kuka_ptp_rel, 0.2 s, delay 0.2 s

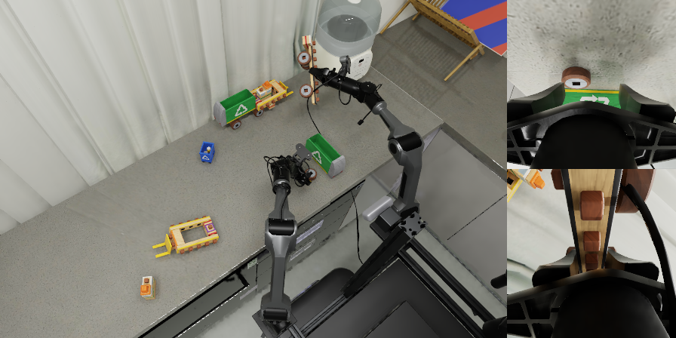R joints -15 112 -102 90 34 -37, 589 -320 306, 93 38 -2, -20 54 82, 31. L joints -40 127 -107 -29 50 59, 373 -106 60, 7 -61 -79, 100 9 2, 72. Camera -135 486 1302, 43 -30 -85, -58 -81 0

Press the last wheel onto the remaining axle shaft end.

R: GRIP(0.0)
L: PTP_REL {A1 0.15, A2 0.22, A3 -0.39, A4 -0.32, A5 0.37, A6 0.29}
L: GRIP(72.3)
